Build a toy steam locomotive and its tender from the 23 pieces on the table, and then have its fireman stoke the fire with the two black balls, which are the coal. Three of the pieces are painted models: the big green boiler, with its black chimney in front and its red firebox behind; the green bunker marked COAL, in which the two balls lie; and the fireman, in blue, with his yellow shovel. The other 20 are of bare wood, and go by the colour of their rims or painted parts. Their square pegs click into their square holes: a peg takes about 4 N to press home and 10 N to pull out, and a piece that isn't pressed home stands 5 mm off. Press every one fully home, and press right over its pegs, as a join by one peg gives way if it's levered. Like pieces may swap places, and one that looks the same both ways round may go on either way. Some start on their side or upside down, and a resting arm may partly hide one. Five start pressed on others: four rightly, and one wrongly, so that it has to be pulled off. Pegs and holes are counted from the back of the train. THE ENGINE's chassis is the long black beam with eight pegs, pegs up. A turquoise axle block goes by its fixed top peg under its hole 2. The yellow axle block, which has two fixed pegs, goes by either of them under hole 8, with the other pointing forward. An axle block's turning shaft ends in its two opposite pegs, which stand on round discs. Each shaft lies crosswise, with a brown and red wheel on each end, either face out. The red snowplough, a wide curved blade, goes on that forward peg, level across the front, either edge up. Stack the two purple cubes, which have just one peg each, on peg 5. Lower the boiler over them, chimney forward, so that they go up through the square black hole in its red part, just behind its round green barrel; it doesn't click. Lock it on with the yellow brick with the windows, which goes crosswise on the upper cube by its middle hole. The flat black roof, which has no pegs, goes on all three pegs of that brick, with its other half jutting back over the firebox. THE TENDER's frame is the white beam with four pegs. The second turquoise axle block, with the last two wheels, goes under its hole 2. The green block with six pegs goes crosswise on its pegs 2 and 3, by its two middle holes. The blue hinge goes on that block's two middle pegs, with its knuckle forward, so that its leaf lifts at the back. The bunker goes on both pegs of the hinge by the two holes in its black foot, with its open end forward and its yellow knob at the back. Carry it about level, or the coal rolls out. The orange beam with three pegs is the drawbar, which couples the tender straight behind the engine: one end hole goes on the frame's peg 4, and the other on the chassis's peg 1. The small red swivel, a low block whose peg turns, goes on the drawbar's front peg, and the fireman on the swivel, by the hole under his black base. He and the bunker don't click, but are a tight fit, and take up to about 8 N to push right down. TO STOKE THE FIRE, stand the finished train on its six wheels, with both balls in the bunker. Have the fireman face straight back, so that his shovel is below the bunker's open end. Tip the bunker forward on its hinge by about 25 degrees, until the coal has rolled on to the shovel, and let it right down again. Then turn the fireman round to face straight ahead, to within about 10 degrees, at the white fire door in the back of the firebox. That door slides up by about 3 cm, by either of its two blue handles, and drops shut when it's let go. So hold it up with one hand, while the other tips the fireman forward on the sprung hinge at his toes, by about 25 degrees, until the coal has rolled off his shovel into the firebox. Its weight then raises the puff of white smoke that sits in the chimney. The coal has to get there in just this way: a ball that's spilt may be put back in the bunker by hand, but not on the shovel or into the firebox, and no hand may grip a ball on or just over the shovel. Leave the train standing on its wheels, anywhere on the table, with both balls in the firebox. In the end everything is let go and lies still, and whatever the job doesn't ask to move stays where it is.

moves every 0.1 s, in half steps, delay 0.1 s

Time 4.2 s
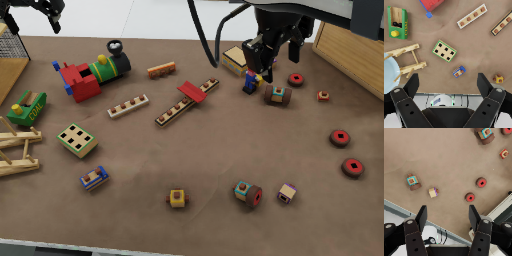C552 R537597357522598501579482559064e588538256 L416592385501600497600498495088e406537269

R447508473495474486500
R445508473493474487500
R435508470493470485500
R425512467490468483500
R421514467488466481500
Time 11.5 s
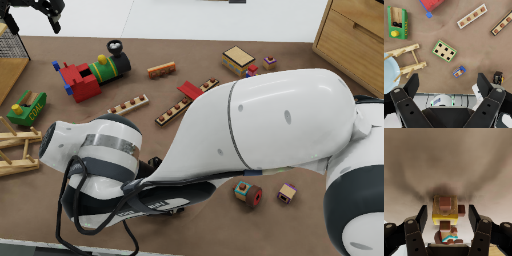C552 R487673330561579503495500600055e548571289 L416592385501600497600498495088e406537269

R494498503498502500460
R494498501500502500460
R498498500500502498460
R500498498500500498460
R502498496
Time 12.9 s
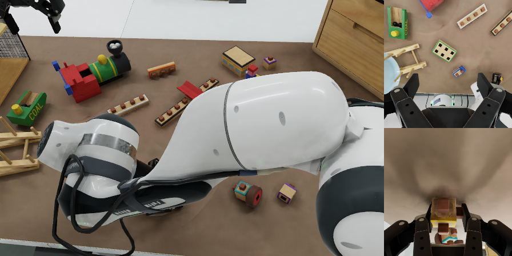C552 R486673330562579503496500600043e547572290 L416592385501600497600498495088e406537269

R514434505514520501490
R519442506520530500490
R526458504526538500490
R534472503526544500490
R543480504526546500490
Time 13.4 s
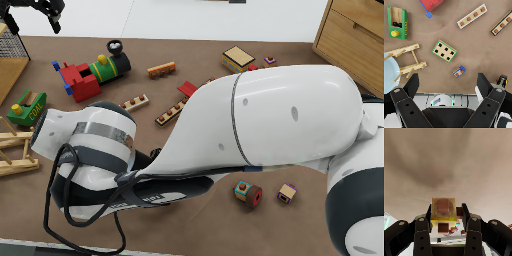C552 R488665332563577503509488599043e548570289 L416592385501600497600498495088e406537269

R549480506528546499490
R555480505528546499490
R560478502528546499490
R568478502528546497490
R575480503530544497490
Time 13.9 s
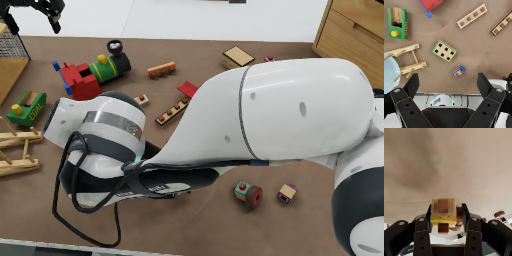C552 R494663336565576501535469589043e550568288 L416592385501600497600498495088e406537269

R579482505530544497490
R583482506530544499490
R585484506530544499490
R587486508530544501490
R587490510530544501490
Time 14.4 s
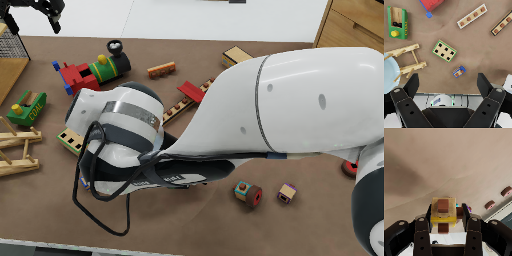C552 R506660340568573499554451568043e554563287 L416592385501600497600498495088e406537269

R587492510532544503490
R589494512532544503490
R589494512532544503490
R591496512532542503490
R591496510532542503490
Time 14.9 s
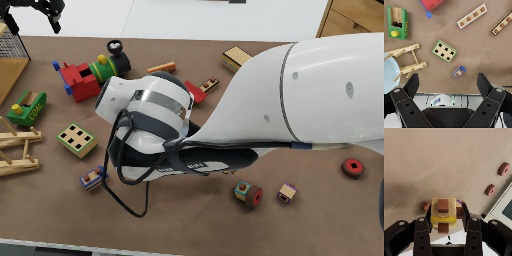C552 R520658346571571497566436540043e559559286 L416592385501600497600498495088e406537269

R589498508530540503490
R581498505526536504490
R568498502522530504490
R548500496515520507490
R539502492513518507490
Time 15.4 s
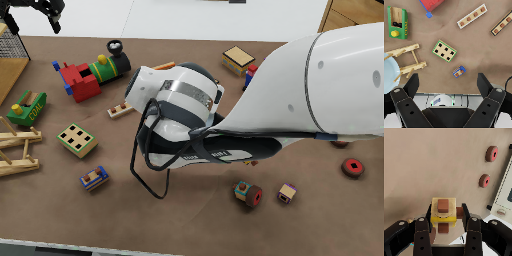C552 R534657350572569494569429513043e564555285 L416592385501600497600498495088e406537269

R535502493513516507490
R533502493511514507490
R534502495509512507490
R532502495509512507490
R532502495509512507490
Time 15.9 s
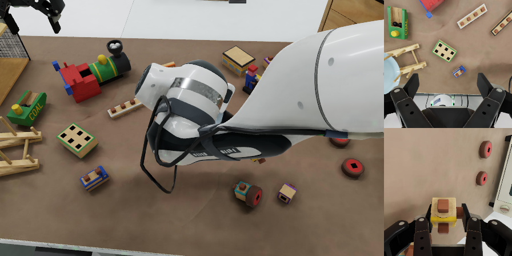C552 R538657351572569494569428502043e566554284 L416592385501600497600498495088e406537269

R530502495509510505490
R528502493507510505490
R521504492505506508490
R517504492503504508490
R515502491501502508490
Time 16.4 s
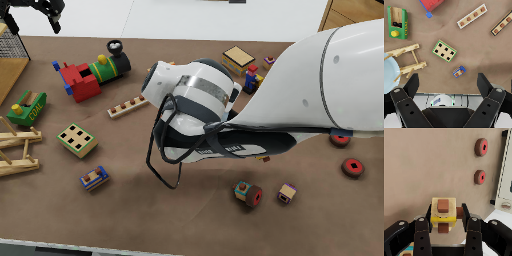C552 R541657352572569493569427495043e567553284 L416592385501600497600498495088e406537269

R513502491501502508490
R513502491501502508490
R513502491501502508490
R513502489499502506490
R509502487
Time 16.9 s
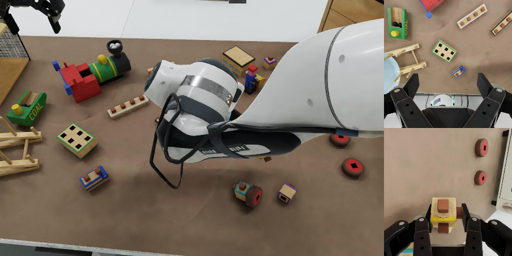C552 R542657352571570494570429494043e568553283 L416592385501600497600498495088e406537269

R503502490
R499502494
R496502498
R496502502
R496502502
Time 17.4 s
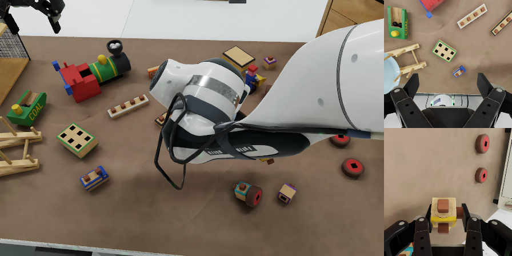C552 R543657351570571493571430494043e569551281 L416592385501600497600498495088e406537269

R496502504
R496502504
R496502504
R496502504
R496502504
R496502504
R521500512510512497490
R546500522522522494490
